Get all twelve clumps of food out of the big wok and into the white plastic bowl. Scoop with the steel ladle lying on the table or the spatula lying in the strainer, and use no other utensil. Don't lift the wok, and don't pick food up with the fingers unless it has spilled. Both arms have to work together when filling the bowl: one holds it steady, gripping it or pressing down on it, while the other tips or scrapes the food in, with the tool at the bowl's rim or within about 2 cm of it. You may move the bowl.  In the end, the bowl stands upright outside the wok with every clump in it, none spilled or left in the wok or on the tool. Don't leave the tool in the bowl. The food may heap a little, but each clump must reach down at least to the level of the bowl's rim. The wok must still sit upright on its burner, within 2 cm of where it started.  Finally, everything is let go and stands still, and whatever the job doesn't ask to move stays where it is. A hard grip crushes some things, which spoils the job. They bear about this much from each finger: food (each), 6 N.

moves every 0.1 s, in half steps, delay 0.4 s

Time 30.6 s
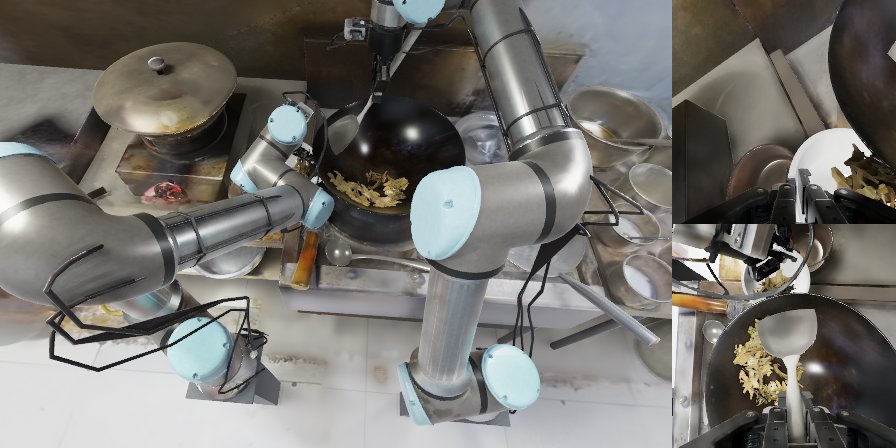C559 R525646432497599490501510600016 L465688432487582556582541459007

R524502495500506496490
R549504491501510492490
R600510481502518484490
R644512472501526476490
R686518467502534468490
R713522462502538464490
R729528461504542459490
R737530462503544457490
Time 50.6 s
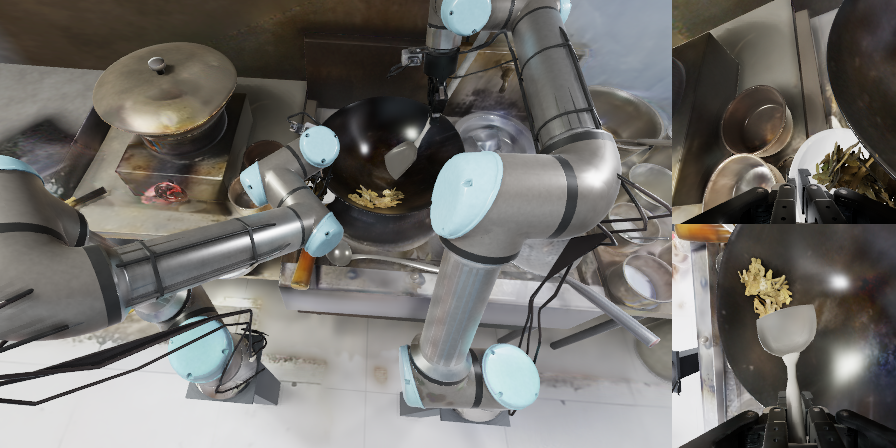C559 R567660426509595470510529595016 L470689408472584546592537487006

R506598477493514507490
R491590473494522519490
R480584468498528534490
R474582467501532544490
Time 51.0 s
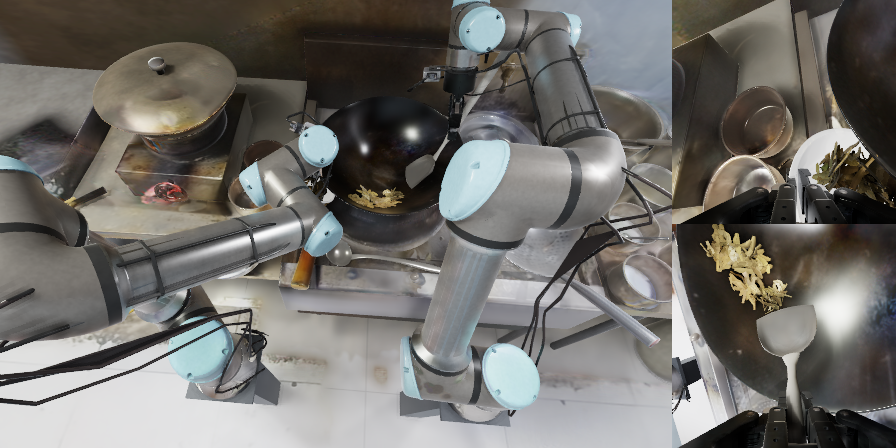C559 R580674426509592463527533590016 L469689409473584547592537487006

R460572470507526547490
R445564476511520549490
R440566489510512553490
R439572499509504559490
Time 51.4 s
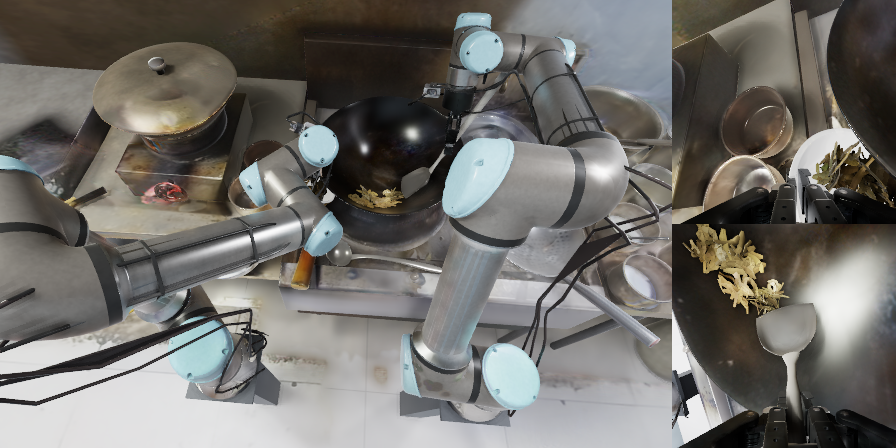C559 R580685423500592461532537587016 L469689409472584547592537487006

R439572511507496562490
R440572519505490562490
R430560526510482555490
R423544531515474549490
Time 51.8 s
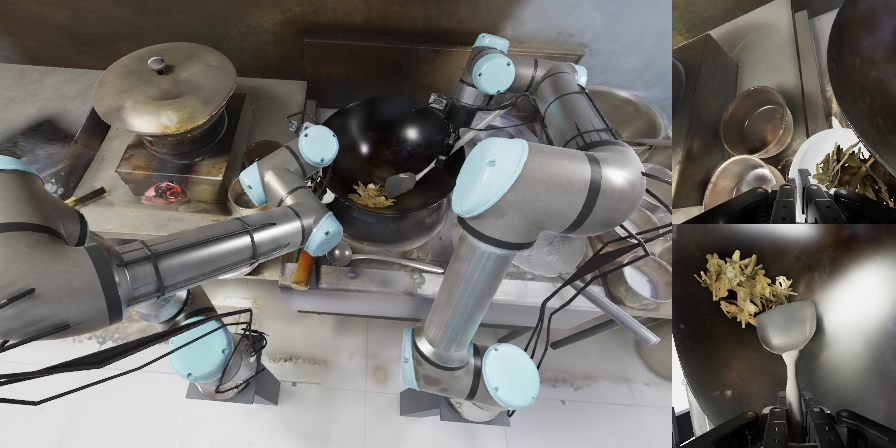C559 R574694420478591465531541586016 L469689409472584547592537487006

R418528537521468542490
R414516544522462538490
R420510545522460536490
R428508542520462534490
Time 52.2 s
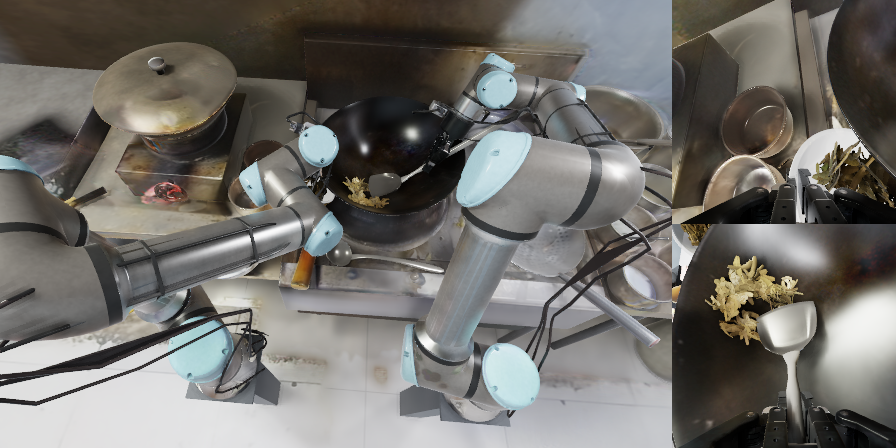C559 R567701422457584466518544588016 L469689409472584547592537487006

R447506530513472527490
R466506520508482517490
R479504510505490509490
R489504505503494506490
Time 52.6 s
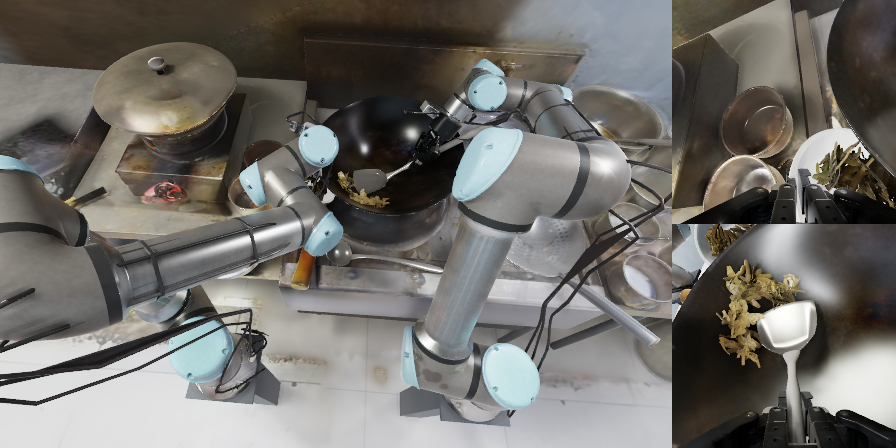C559 R557704427448579467498538593016 L469689409472584547592537487006

R494502503
R496502500
hold
hold
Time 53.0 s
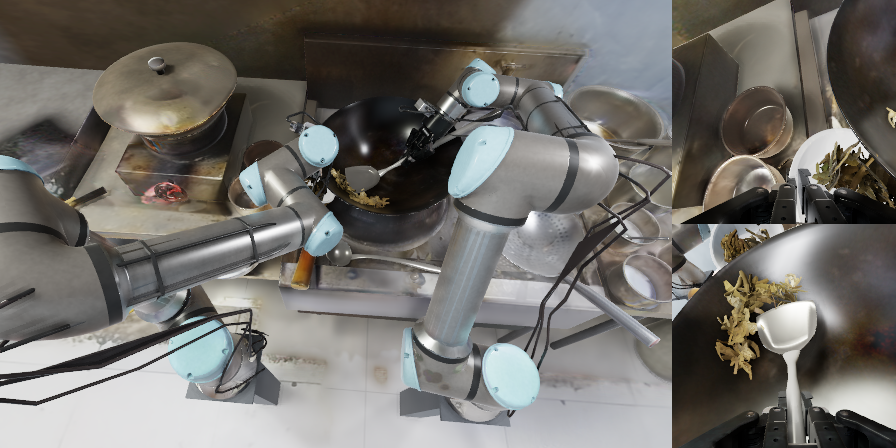C559 R553704430445576465486533594016 L469689409472584547592537487006

hold
hold
hold
hold
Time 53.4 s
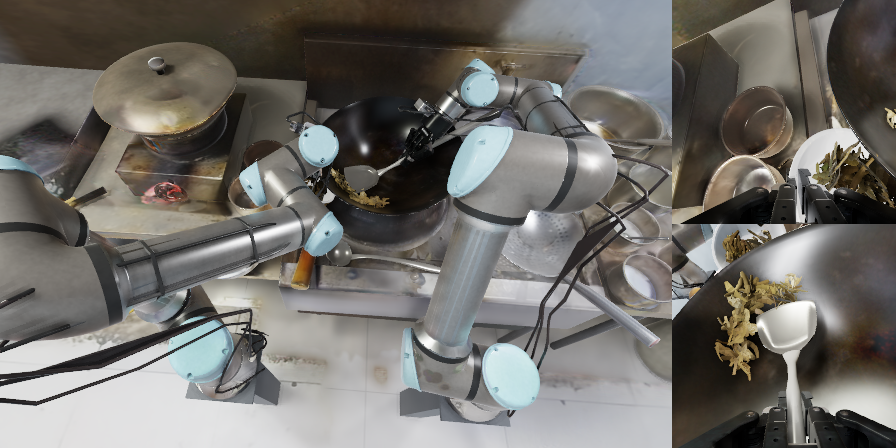C559 R552704430444575465484532593016 L469689409472584547592537487006

R515498504501502492490 L494500519500508500494
R527496511502504484490 L486500540500516500494
R519496522511506487490 L482500558500522500494
R506494534519508494490 L479502569498528502494
R475490525517506508490 L484502554498522502494
R449488508510504521490 L488502540500516502494
R433482495503504528490 L492500523500508500494
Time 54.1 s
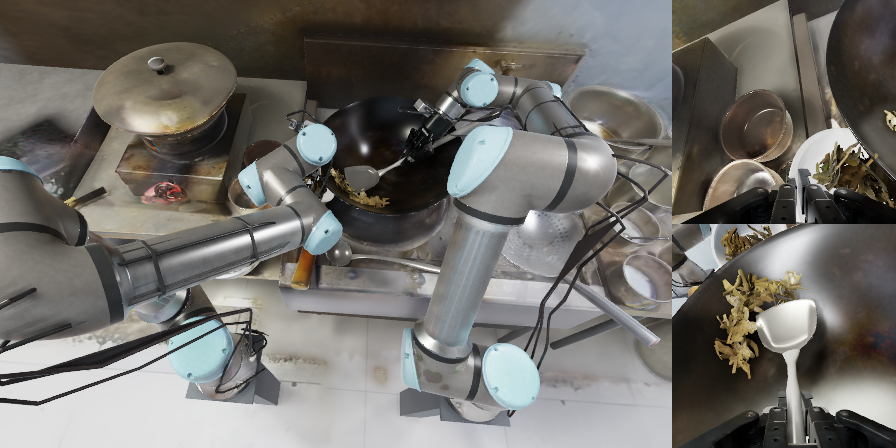C559 R553705430446577465486532594016 L469688411474584548591537484006

R424476486497502530490 L495500513
R440480487497502525490 L498500504
R459484490498500516490 L498502502
R477490494499500510490
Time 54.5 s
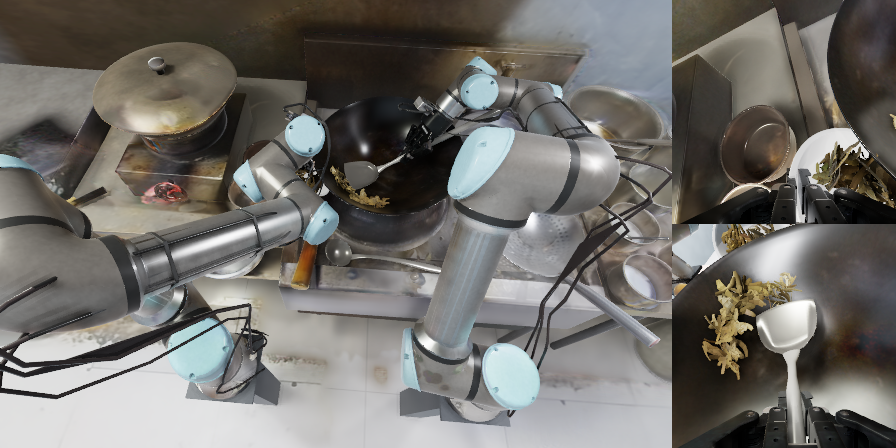C559 R551704433444578471488527596016 L467688417478584550589538476006

R488494497
R494496499
hold
hold
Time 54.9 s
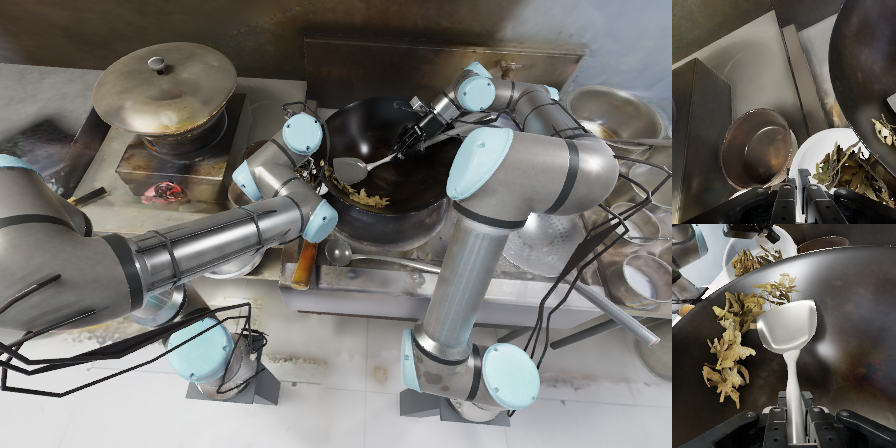C559 R544702432436571471486526595016 L467688418479584550589538475006

hold
hold
hold
R483490494498500504490 L500500504500502500494
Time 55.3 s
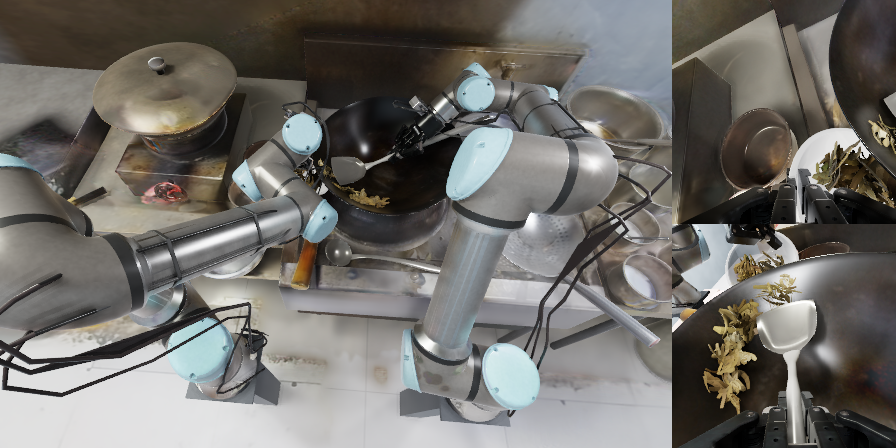C559 R543701431435570471485526595016 L467689419479584550589537475006

R464480488497500512490 L499500510498504500494
R452472485498502514490 L498500514498506500494
R444466484496502519490 L498498518498508500494
R448462486498502518490 L498496516498506500494
R452458485498502518490 L499496512
R454448487499502508490 L499498508
R456440489500500500490 L500498504
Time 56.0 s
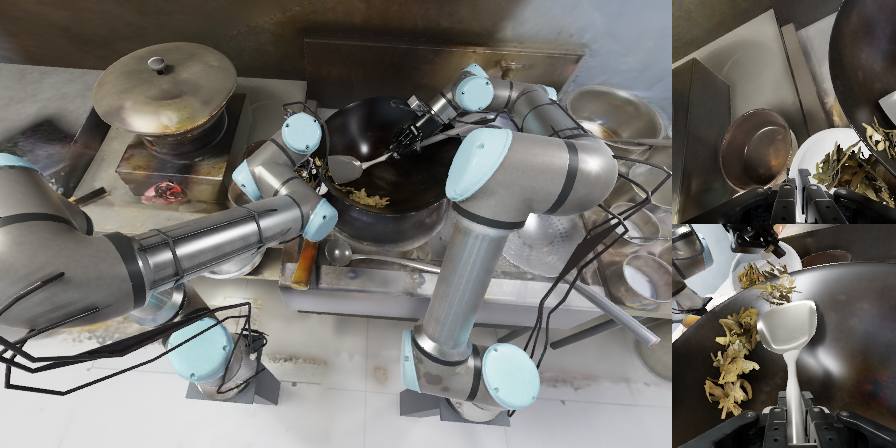C559 R539700430432567470484526595016 L466689419479584549589537473006

R449422490503498475490
R441406492507496455490
R433390495513494434490
R430380500519490421490
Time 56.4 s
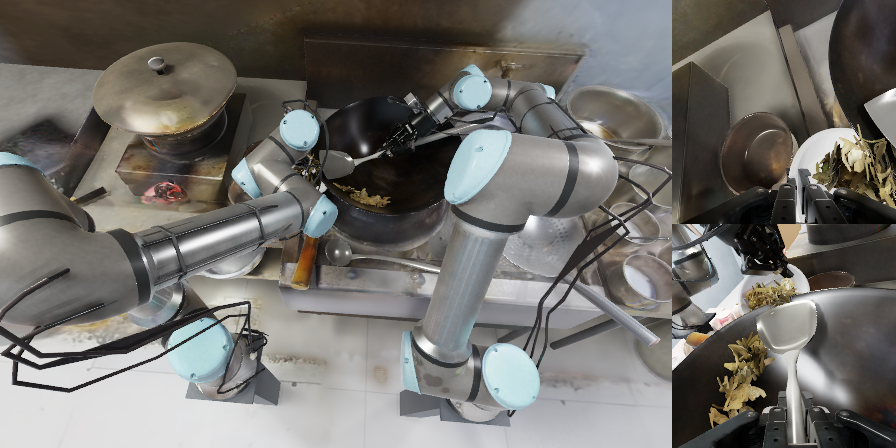C559 R533695428428562470483526595016 L466689421480585549588537471006

R422374501525488413490
R416372501528486410490
R405372498530486408490
R397370495532486410490
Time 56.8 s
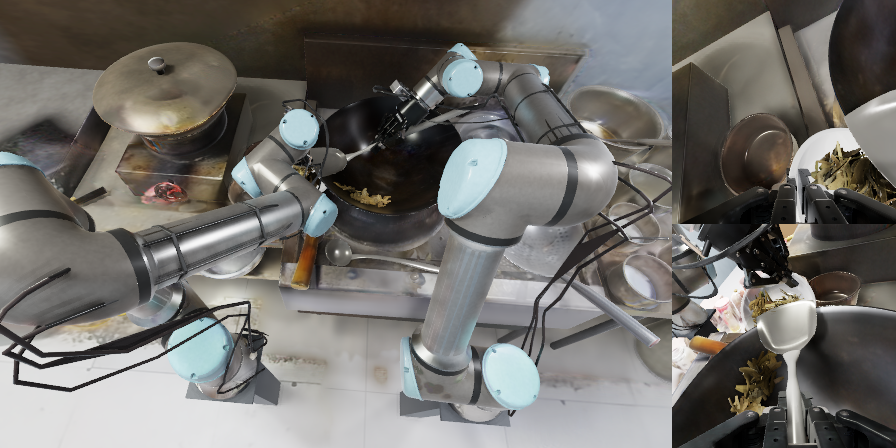C559 R526685427439573470485527595016 L466689421480585549588537471006

R396380489532486412490
R398392485533488414490
R414412483530490426490
R426430484527492437490
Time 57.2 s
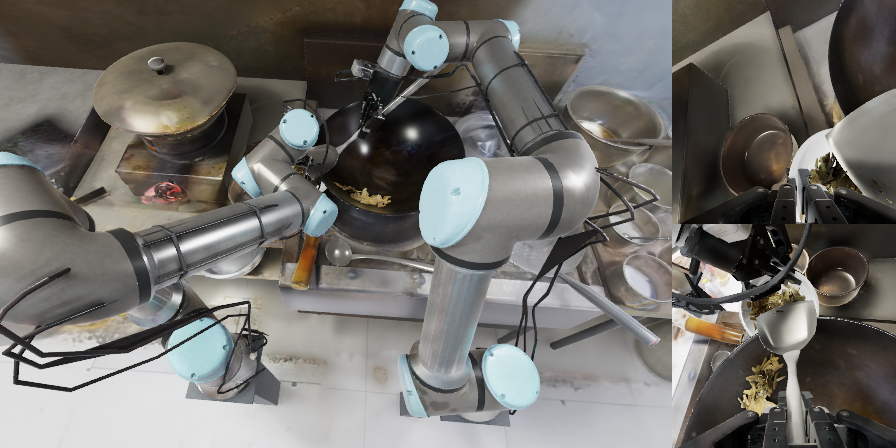C559 R516670427472593476488522597016 L466688421480585549588537471006

R457446491519494458490
R484456498513496472490
R511458505506498485490
R531460511503498494490
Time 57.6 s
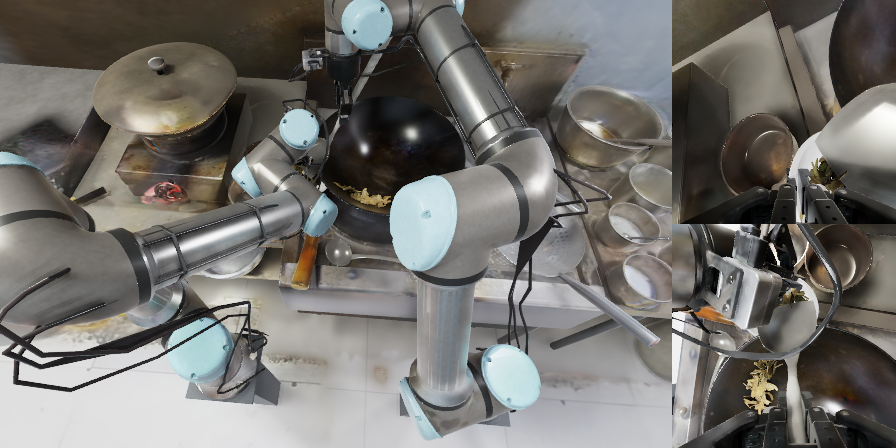C559 R505657425507599487489514598016 L466689421480585549588537471006

R561460519498500504490
R588462529495500511490
R610470534492500519490
R625478538491500525490
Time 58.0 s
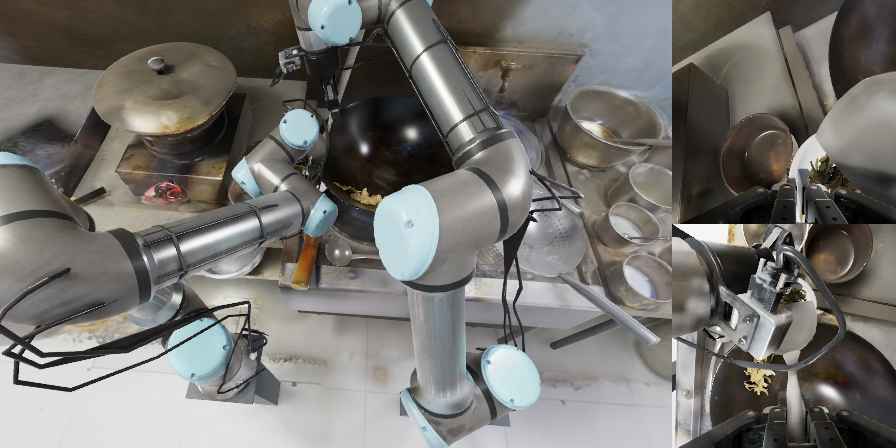C559 R501651424521597494489509599016 L466688421480585549588537471006

R617490535491500525490
R604498533492500523490
R573500524496500517490
R548500515497502510490
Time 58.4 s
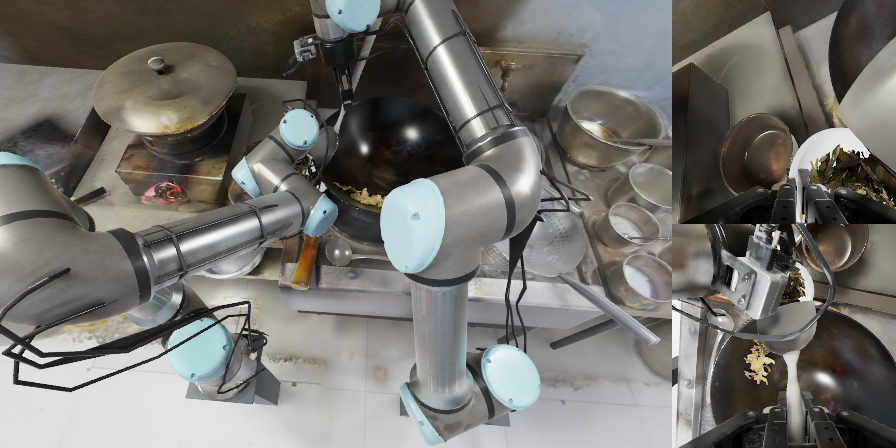C559 R510647427518598492488510599016 L466689421480585549588537471006

R527500509499502506490
R515500504
R508500503
R504500502
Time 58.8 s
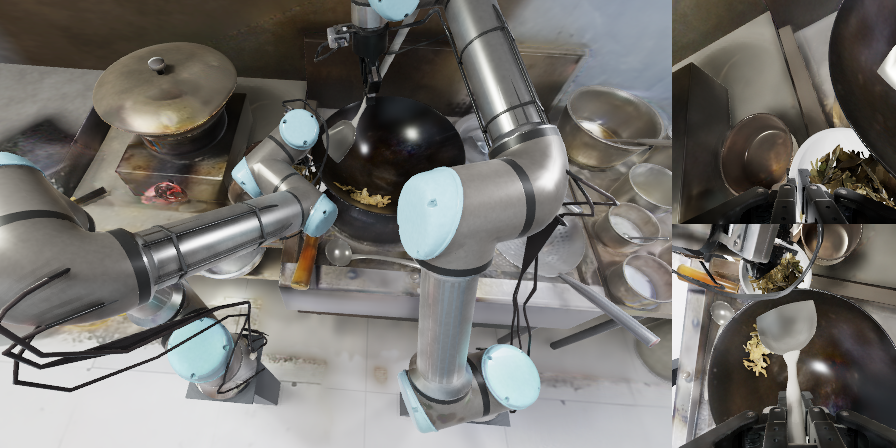C559 R522646431509599488487513598016 L466689421480585549588537471006

R504498502
R502498502
hold
hold
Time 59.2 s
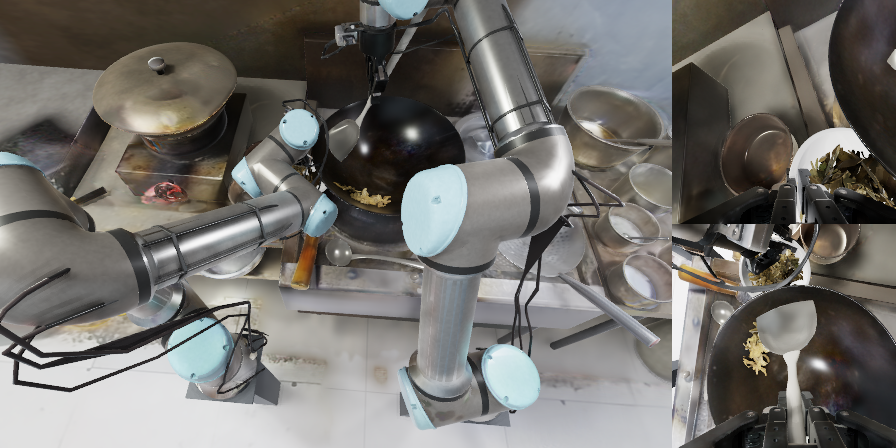C559 R525646431507599488487513598016 L466689421480585549588537471006

hold
hold
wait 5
R513522507497494506490 L503500488500494498494
R528540515496490515490 L505500475500490498494
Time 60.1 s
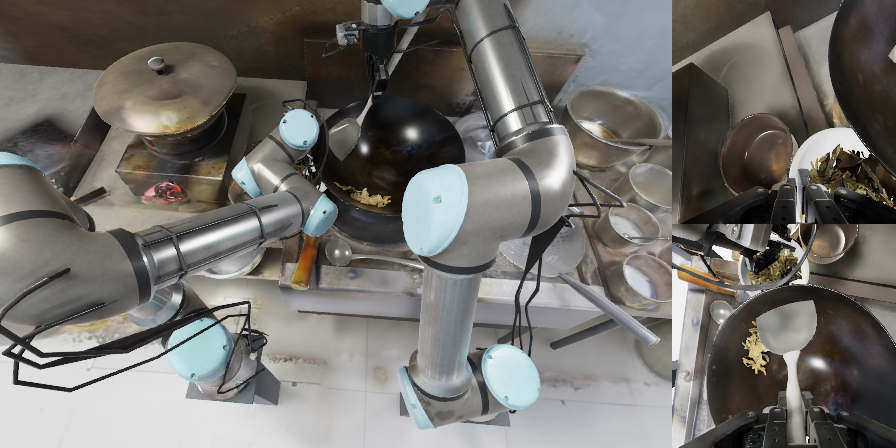C559 R525646431507599488487513598016 L466689421480585549588537471006

R556576530491480529490 L508500461500484498494
R581606543488474540490 L509502453498482498494
R599634555486466552490 L510502449498480500494
R610658564483462560490 L512502446498480500494
R612680570481458566490 L514502446500478500494
R611692572480456571490 L516502444500478500494
R594694566481460566490 L518502446500478500494
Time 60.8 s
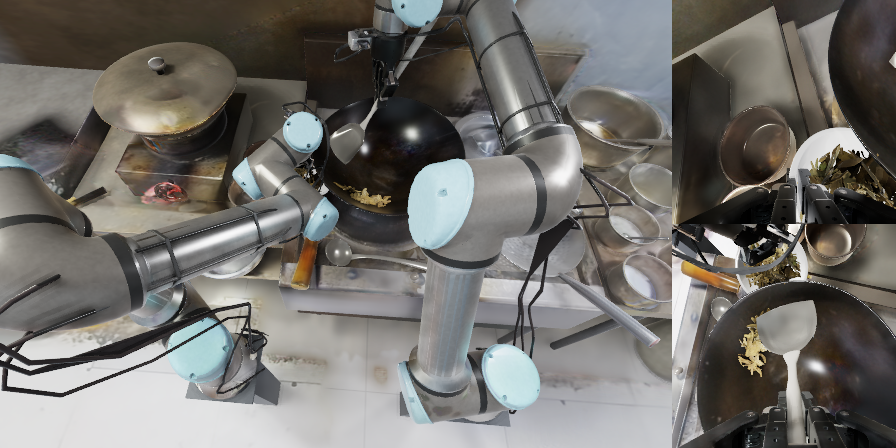C559 R531654435498599485479515597016 L467689417478585548590536476006

R579696558483462562490 L518502446500478500494
R546674535489472545490 L520502445500478500494
R518656516493482529490 L520500447500478500494
R487614495498486518490 L523500449500478500494
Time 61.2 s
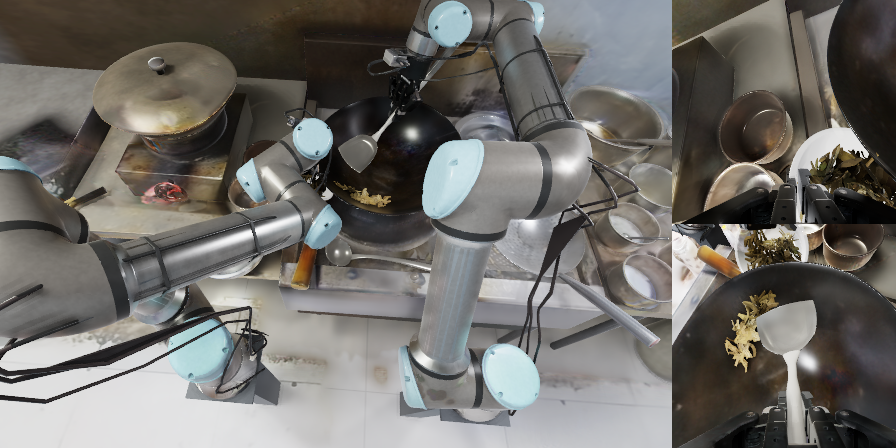C559 R543674443476594474459514590016 L469689411474585545592536484006

R464580482500486514490 L525500449500478500494
R455544461491492513490 L525500451500478500494
R451518443483500514490 L525500451500480500494
R462504434473512511490 L518498464502484500494
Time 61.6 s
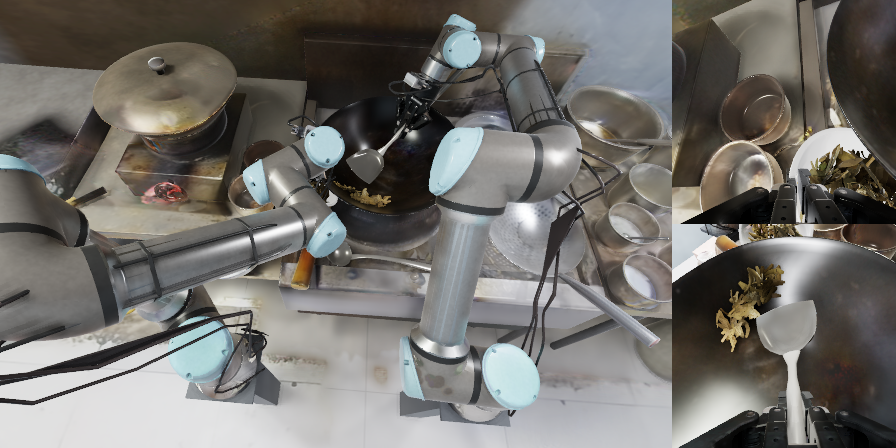C559 R550695448462585465445509583016 L471689404470585542593536492006

R474496428467520508490 L513498476502490500494
R484492445474518505490 L509498487502494500494
R492494463482514502490 L505498493
R498494478490508501490 L504498498
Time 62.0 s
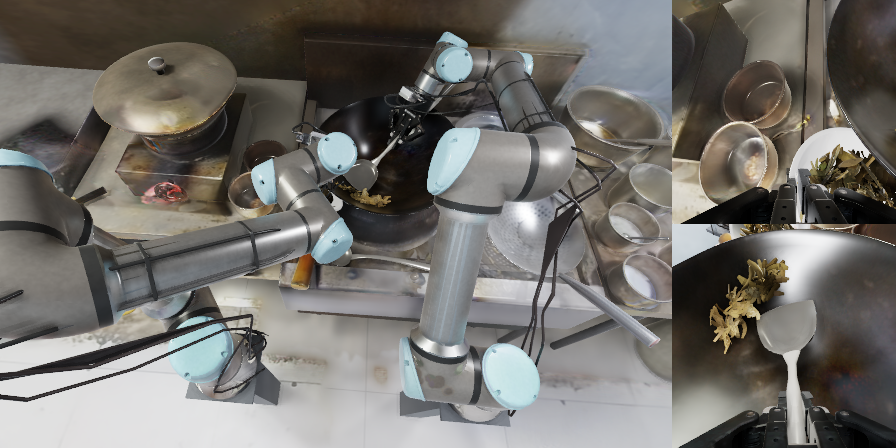C559 R545703444458582461442509581016 L474689398466585540593536501006

R499496488494504501490
R501496494
R502498498
hold
